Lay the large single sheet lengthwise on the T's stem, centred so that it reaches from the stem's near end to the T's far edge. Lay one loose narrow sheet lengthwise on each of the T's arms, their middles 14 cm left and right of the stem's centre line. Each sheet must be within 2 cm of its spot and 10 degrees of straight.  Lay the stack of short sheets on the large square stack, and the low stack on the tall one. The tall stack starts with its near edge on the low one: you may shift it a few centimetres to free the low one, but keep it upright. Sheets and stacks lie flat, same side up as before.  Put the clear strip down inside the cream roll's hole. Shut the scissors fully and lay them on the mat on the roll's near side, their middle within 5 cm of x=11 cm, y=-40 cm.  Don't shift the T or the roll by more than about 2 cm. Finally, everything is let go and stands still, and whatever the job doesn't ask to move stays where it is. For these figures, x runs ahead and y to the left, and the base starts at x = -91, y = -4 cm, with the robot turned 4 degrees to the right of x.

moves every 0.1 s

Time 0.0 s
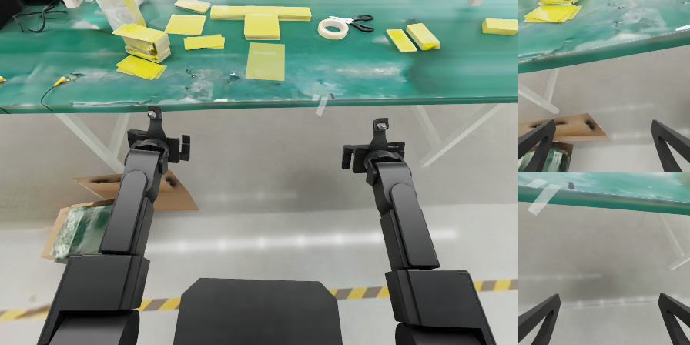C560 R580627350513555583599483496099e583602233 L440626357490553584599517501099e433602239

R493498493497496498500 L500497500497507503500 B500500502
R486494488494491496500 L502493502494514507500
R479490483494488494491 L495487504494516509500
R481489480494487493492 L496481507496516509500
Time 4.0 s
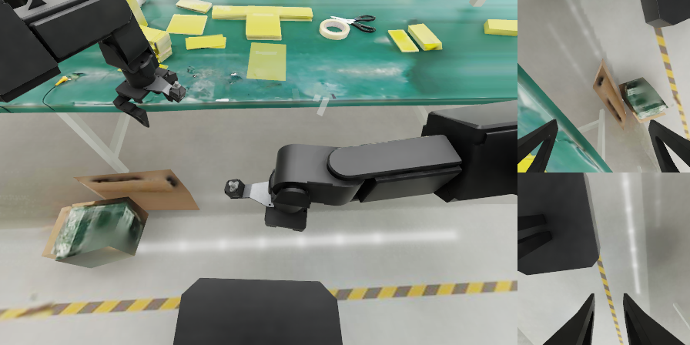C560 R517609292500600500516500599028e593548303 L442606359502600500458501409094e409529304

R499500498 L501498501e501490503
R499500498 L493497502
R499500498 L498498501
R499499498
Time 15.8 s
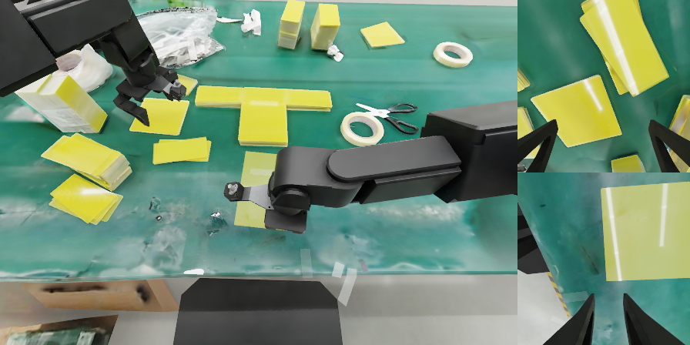C560 R515613287500600500514500599028e591551300 L440609354500600500459500409094e408530299

B520498501
B520498501
B520499501
B520499501
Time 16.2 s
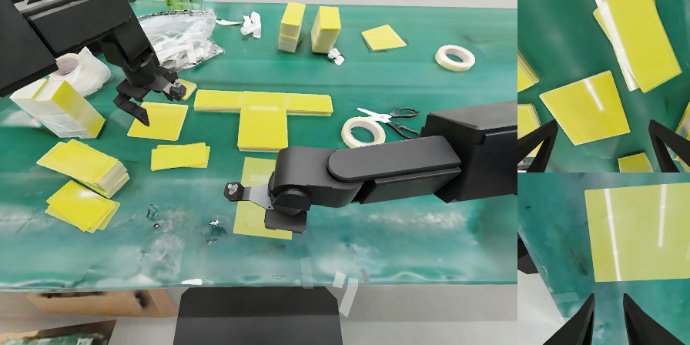C560 R516614287500600500515500599028e592553299 L441610355500600500458500409094e409532300

B520499502
B520499501
B521498501
B521498501
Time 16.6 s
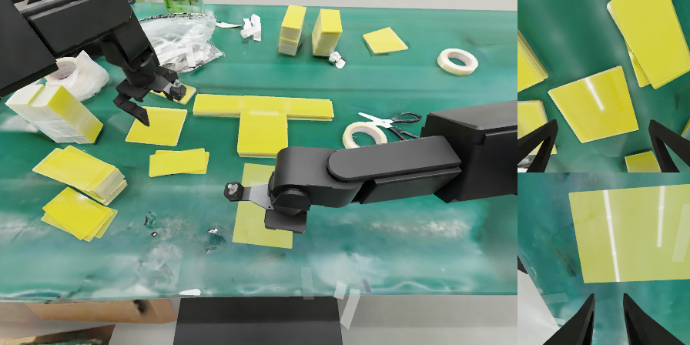C561 R514615289500600500514500599028e590554301 L439611356500600500458500409094e407533301

B521498501
B521498502
B520499502
B520499501
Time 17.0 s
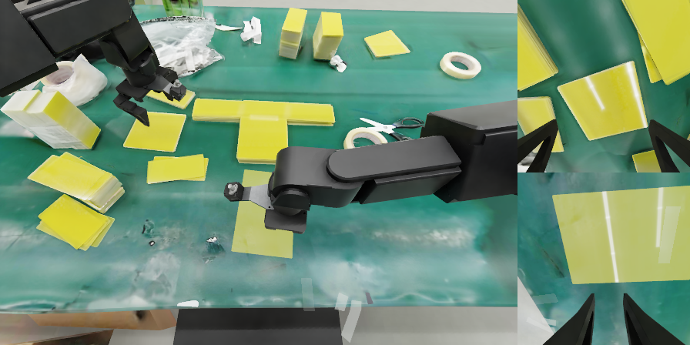C560 R514615290500600500514500599028e590553303 L438611357500600500459500409094e407533302

B520499501
B520499501
B520498501
B520498501
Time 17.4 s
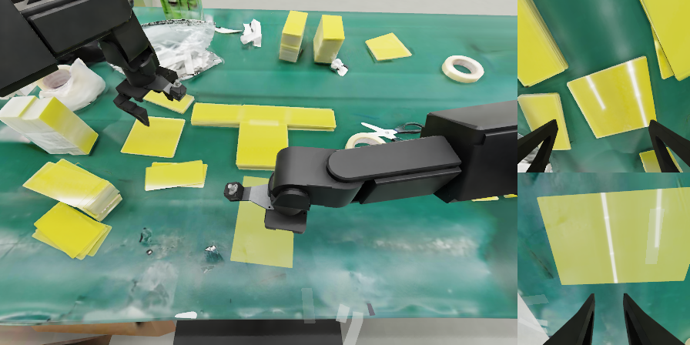C561 R514615289500600500516500599028e590553300 L439611357500600500457500410094e407533303

B520498501
B520498501
B520499501
B520499501
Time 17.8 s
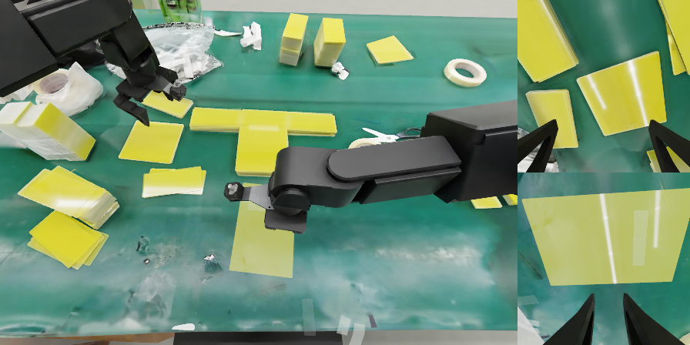C560 R515614289500600500513500599028e591552303 L439610356500600500460500409094e408532300

B521499501
B521499501
B521499501
B521499501
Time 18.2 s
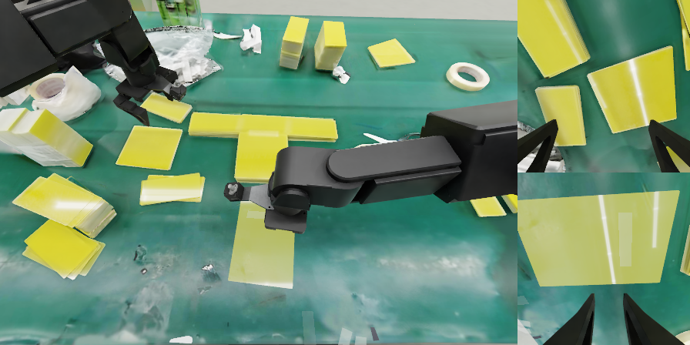C560 R518614292500600500515500599028e594553304 L443610360500600500458500409094e411532306

B520499501
B520499502
B520499502
B520499501
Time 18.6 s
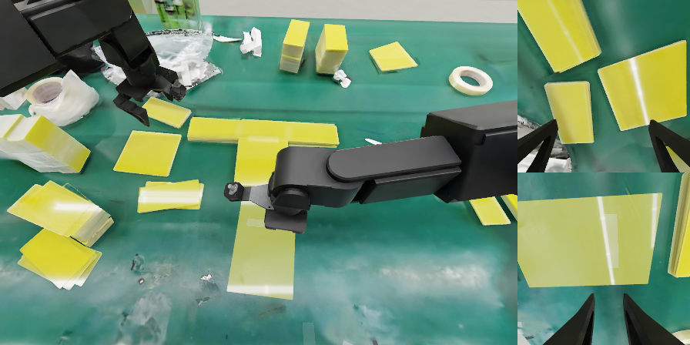C560 R514612287500600500516500599028e591550299 L440608356500600500457500410094e407530301

B520499501
B520499501
B520499501
B520499501
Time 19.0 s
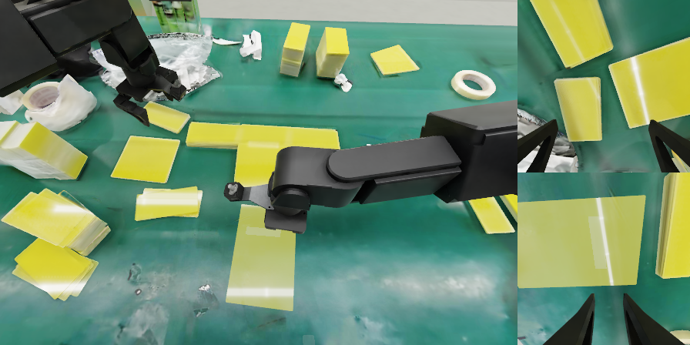C560 R515614290500600500515500599028e591553301 L440610358500600500457500410094e408532304

B521499501
B521499501
B521499501
B521499501
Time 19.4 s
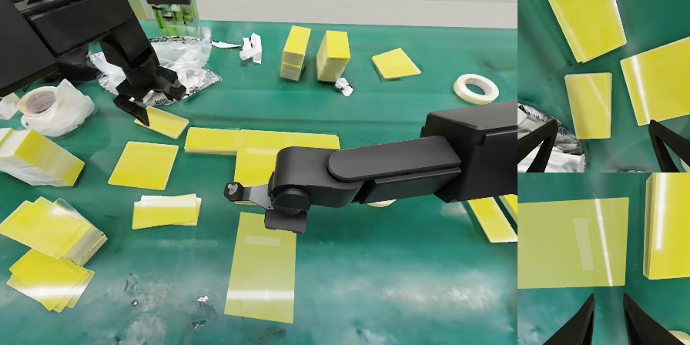C560 R515619286500600500514500599028e592558299 L440615354500600500458500409094e408537299

B520499501
B515499501
B510499501
B505500501
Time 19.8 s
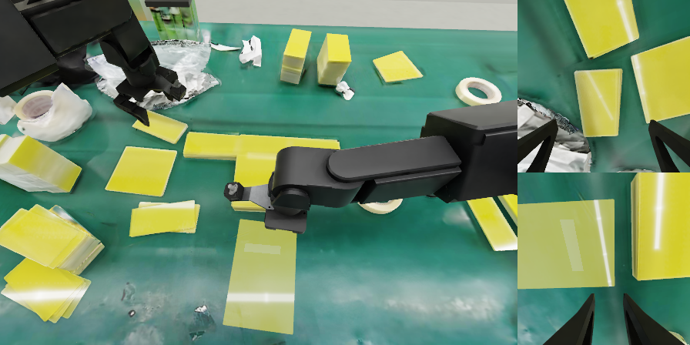C560 R514615287500600500515500599028e590553299 L439611354500600500458500409094e407532300

hold
hold
hold
R496507503500499500500 L495509503
R492515507500498500500 L490518506
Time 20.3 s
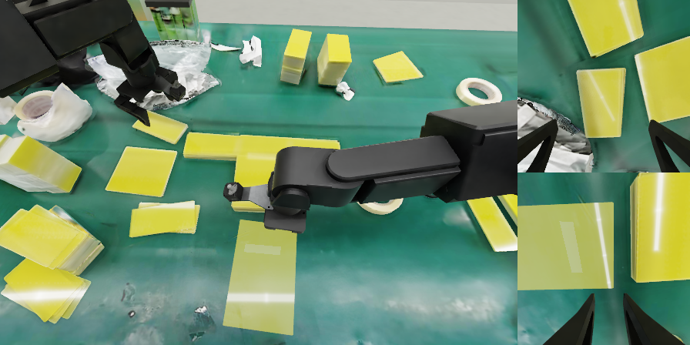C560 R513615287499600500514500599028e589553299 L438613355501600501458501409094e407532300

R488523510500497499500e480493511 L483527508499499501500
R487527509500497499500e475491513 L484529511500499501500
R493520510501497497500 L487523508
R497518510 L490522505e517503509
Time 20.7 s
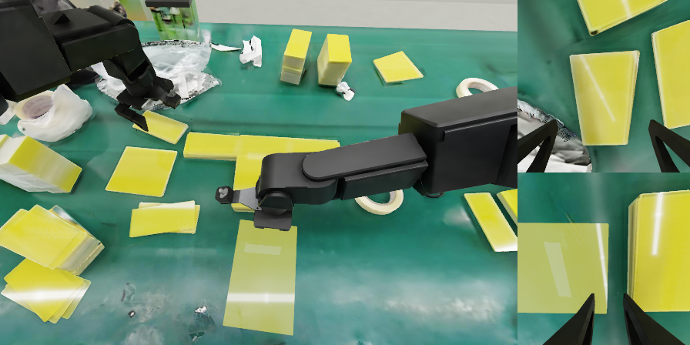C560 R509624290499600500510500599028e582552302 L432622359502600502459502409094e412533303

R499522504 L493526503e518506508
R499523501e488501503 L496526500
R499523498e488501503 L499524499
R501514498 L500518496
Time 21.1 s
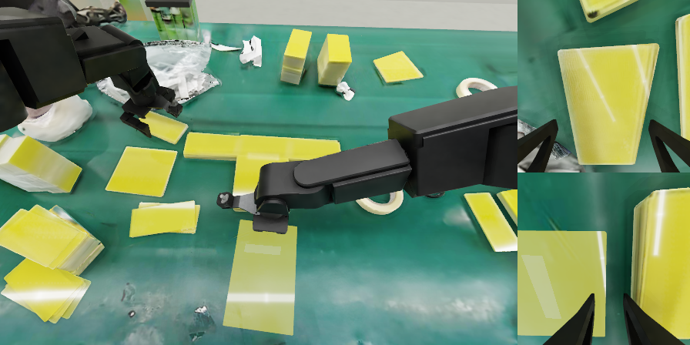C560 R508631291499600500510500600028e580553303 L431630360501600501459502409094e417536305

R500506501 L500509497
R500504501 L501502500
R500503502 L502501500
R500503502 L502501500
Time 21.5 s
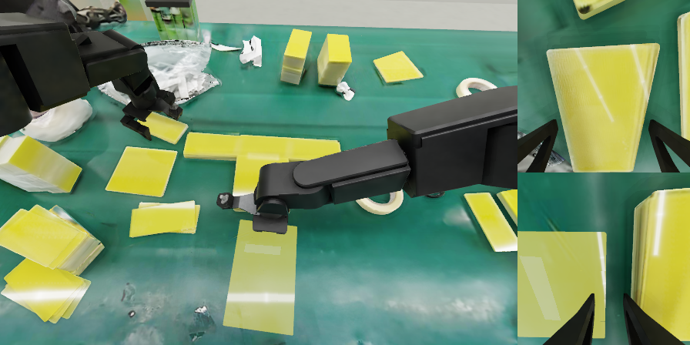C560 R508632291499600500510500600028e579553303 L430632360501600501460501409094e417537305

R500503502 L503501500
R500503502 L502501500
R500503502500500500472 L501501500499499500462
R500503502500500500472 L499500499499499500462
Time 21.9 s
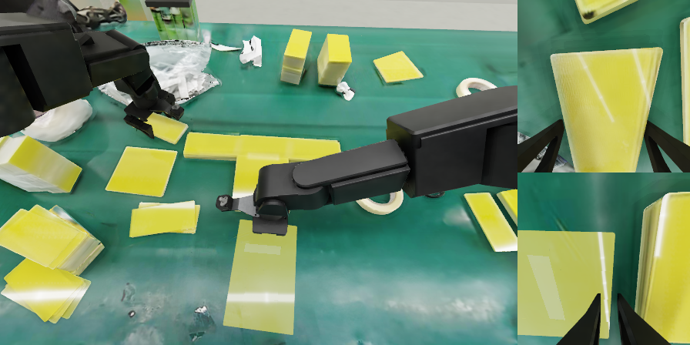C560 R508632289499600498508502600016e579553303 L431632360501600501459501409081e418537305

R502503506501501499484 L499500500500500500475
R503503508501502499493 L500500499500500500486
R503503507501502499493 L500500499500500500486
R503504506501502499493 L501500499500500499486
R503496506 L500493499
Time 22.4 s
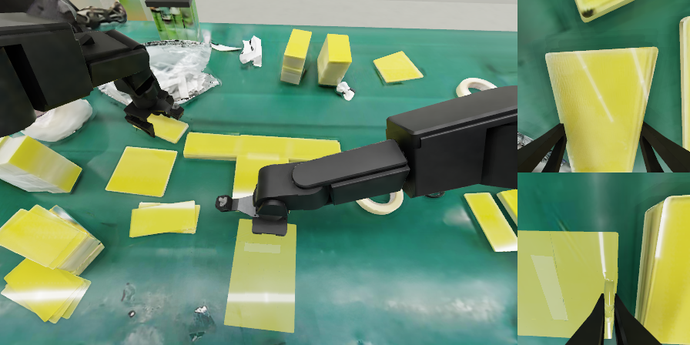C560 R507632289499600498508502600008e579553303 L431632360501600500460501409070e418537305

R503488507 L501487499
R502482506 L503481500
R500477504e500478507 L502477503
R498482501e499483506 L502480506
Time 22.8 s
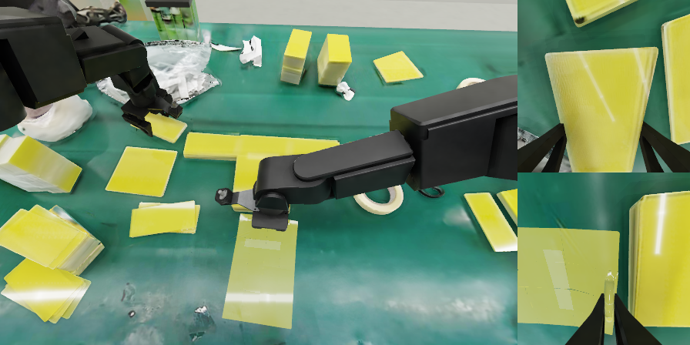C560 R508627291500600499511501599008e579549304 L431629359500600499459499409070e416535305

R500490502 L502486505
R502498497 L502493502
R502499496 L502494502
R502499496 L501494502
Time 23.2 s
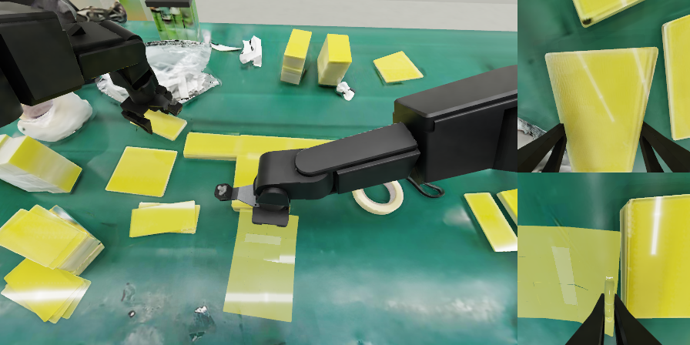C560 R508625292499600500510500600008e579547305 L431627359500600500459500409070e416534304

R501499497 L501494502
L501494502
L500495502
L501497502
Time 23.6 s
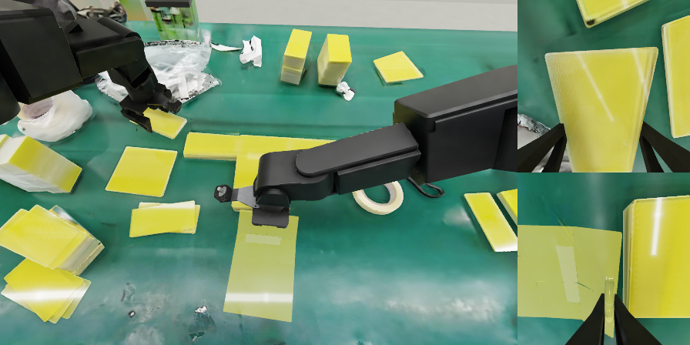C560 R508625292499600500510500600008e579547305 L431626360501600500459501409070e415534304

L501498500
hold
hold
hold
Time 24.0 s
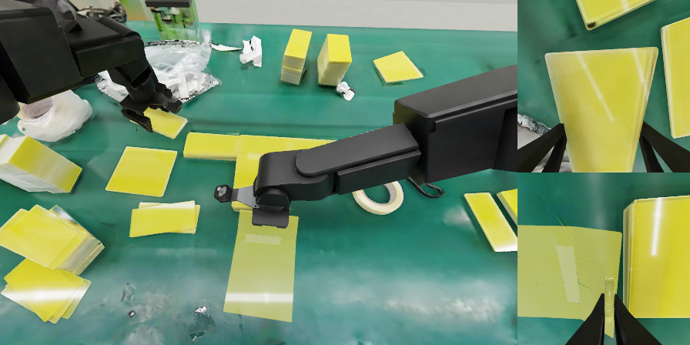C560 R508625291499600500509500600008e579547305 L432626360501600500459501409070e415534304

hold
R500496514501500501493 L498499493500498501490
R499491528 L498499485500496501490
R498492543505501504493 L499502476500495499490
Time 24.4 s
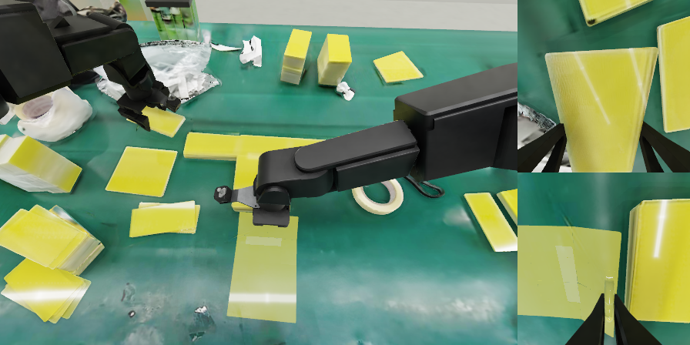C560 R507625293498600498506502600008e579546305 L430624358499600502464502407070e410534302

R495492556510503509493 L500507469498495498490
R498495550509503508493 L501507469498496498490
R500496548508503508493 L501504472499496499490
R497494551510502509493 L502502471500495499490e477505480
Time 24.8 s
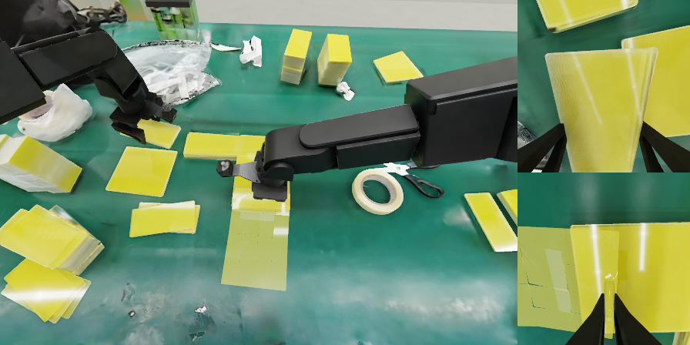C560 R504624308484599507506494600008e582543305 L430624348501600501473502404070e400539293

R500494551510502508493 L501503471499495499490e479503481
R502495550508502506493 L495504469498497502490
R502495551506503504493 L498506466498495500490
R502494552506503503493e500497501 L500506468499496500490
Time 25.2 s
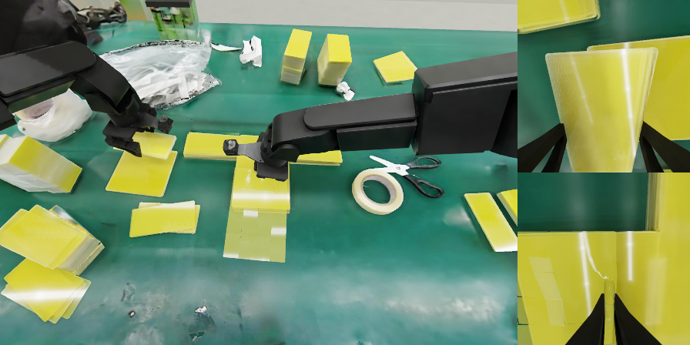C560 R504625322476596513506488599008e583541305 L428624337500600501481501402070e392539286

R501494552505503502493e496497502 L500504470499496500490
R500496550503503501493 L501503472499495499490
R499498544502502500493 L501504473499496499490
R497497542503503500493 L500510476499497500490
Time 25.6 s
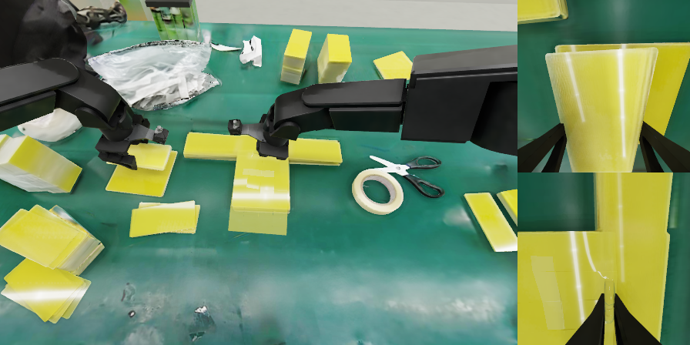C560 R505626336475596515506486599008e580541306 L427624329500600502489502401070e386540279

R501496542503503500493 L501514480
R500498538502502500493 L503518486
R499499537502502500493 L501520492
R499498527502503500493 L501514496
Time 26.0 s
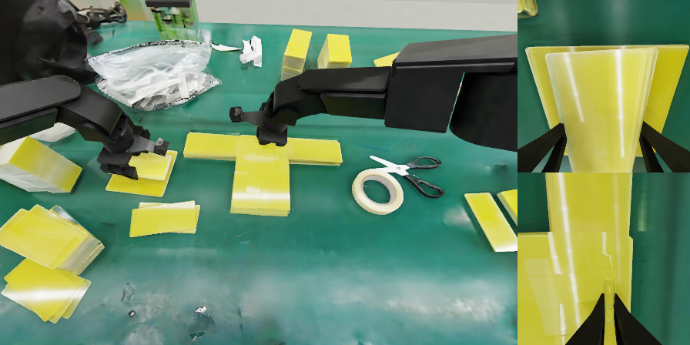C560 R504627345474595515506486599008e575540308 L427629325500600501488502401070e385541277

R502497519503504499493e496501500 L501509497
R503496512502503500493 L500506499
R502496510 L500505499
R500498505501501500517 L500505499499498500519
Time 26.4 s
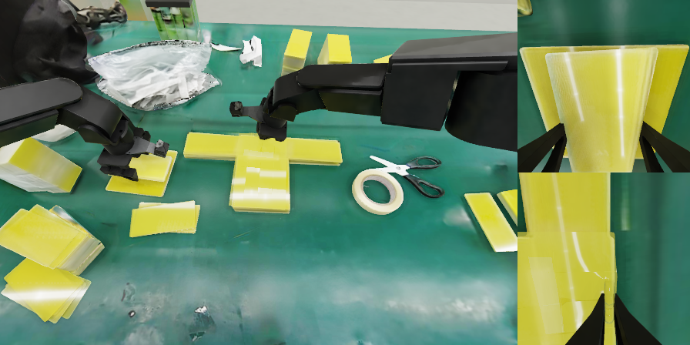C560 R505627349475595517508484598009e574540308 L427630324500600501489501401071e385542277

R500498504501501500517 L500505499499498500519
R500497503500501501514 L500505498499499500516
R500498502 L500504499
L501502499
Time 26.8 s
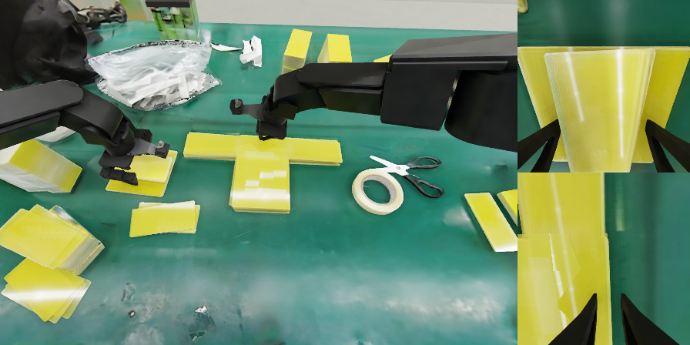C560 R505626350475595518509484598023e574540308 L427631324500600501490501401087e385542277

hold
hold
R508491498500500499500 L500492500
R517482497 L500483500
R529483495499501499509 L503478496500499499500
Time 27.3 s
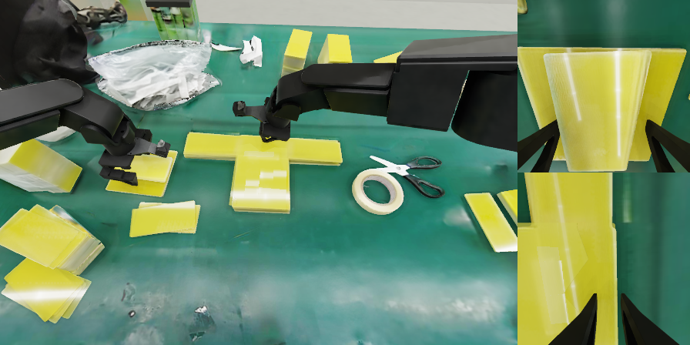C560 R508625347477596517509485598025e577539307 L428629323500600499491499400087e385542277

R538487497499502498509 L508475494502499497500
R540492496498502498505 L508477489502499497500
R527495494 L506483490
R528494495499501499506e525497491 L509488487502499497500
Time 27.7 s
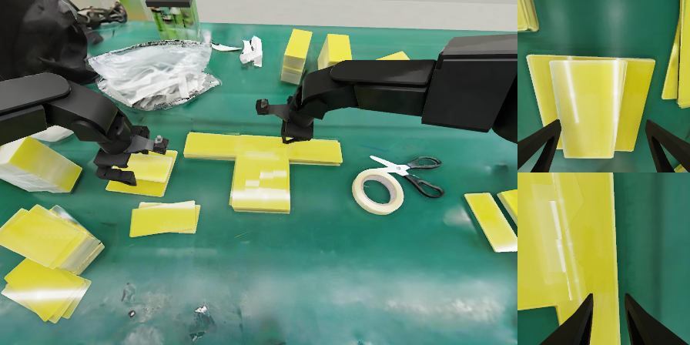C560 R521623345479597515511487599032e588536304 L430623320503600500495500400087e382540274

R532494494499501498506e527497489 L514491482502497495500
R540495494499503498500 L515492474501497494500
R531499495 L511496476499499496500
R527498493499500498507 L512495478500499496500
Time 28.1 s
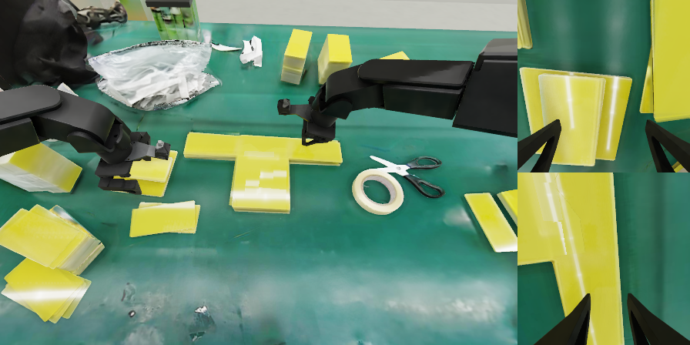C560 R533622344482597514514489598038e598535300 L435622314509600501501501400087e379539270

R530498491499500498507 L515493479501497495500
R541497492499502497500 L516494471500497495500
R535499495499502497500 L512495477500499496500
R531498494499501497506 L513494478500499495500
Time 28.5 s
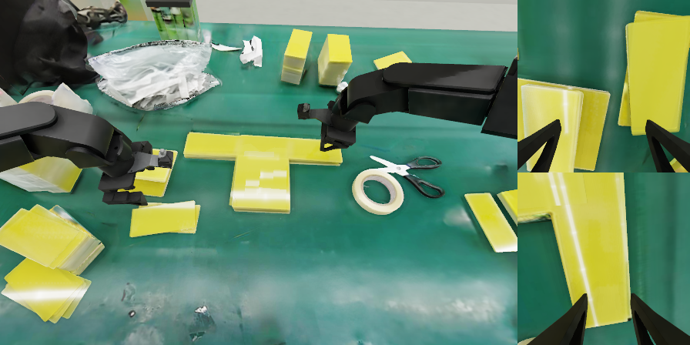C560 R545623341484598512516491598044e605534296 L439622307514599502506501400087e377540266

R532497493499500497506 L514493478501497495500
R541496492498501497500e525494483 L516493472500497494500
R536497497499502497500e521496486 L513494477499499495500
R531496498500503498507 L513494479500499496500e495503487
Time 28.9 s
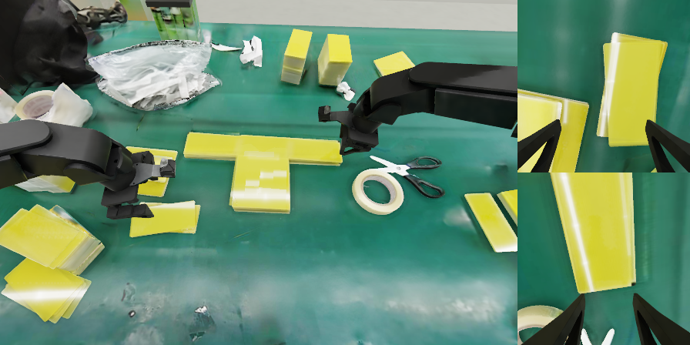C560 R557622338487599510516493598049e612532291 L444621300520598503512501401087e375540262

R531498493499501498507 L514494480501497495500e495503486
R540499492498502498500 L516496472500497494500
R534498495499502498500 L510495480500499496500
R532498495499502497506 L506500486
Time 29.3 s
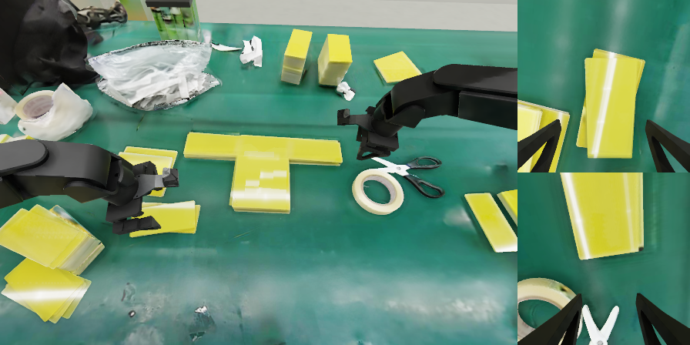C560 R567622335489599507517495598055e618530287 L448621294525597504517500401087e374542258

R534499493499502497506 L503505493
R545499493499503496500 L502510493
R536497496499502497500 L501508495
R534496498499502497507 L500504497
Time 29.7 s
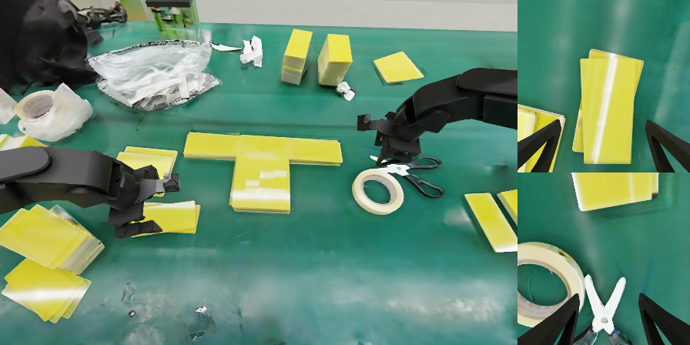C560 R579622332491600505519497598061e622529282 L448623293526596505516501401087e374543258

R535496497499502497507e513497486 L500502498
R546497495499504496500e516497482 L500501498
R535497498500504497500 L500501498
R533500495499503497506 L500501498
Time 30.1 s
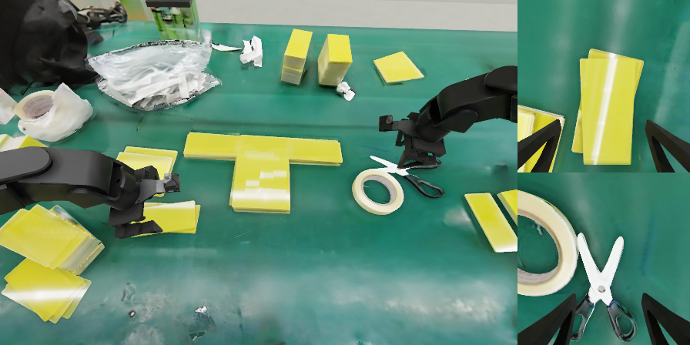C560 R592621330495600503521498598067e626527277 L448623293526596505516501401087e374543258

R531499494499502498506
R538499493499503497500
R536498494499503497500
R522498497499502498500
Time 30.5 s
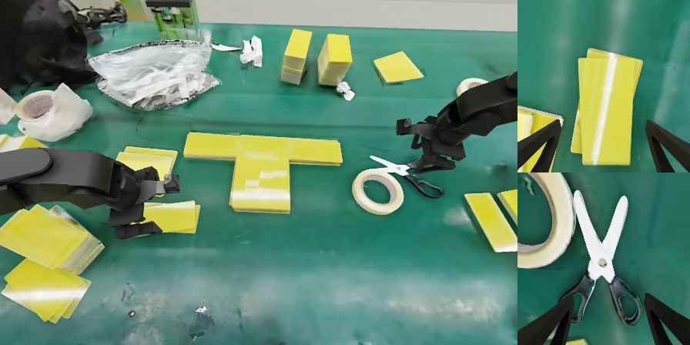C560 R602621328497600502522499597071e629526274 L448624293526596505516500401087e374543258

R517499498499502498505
R517499497499501498505
R520499496
R519498497
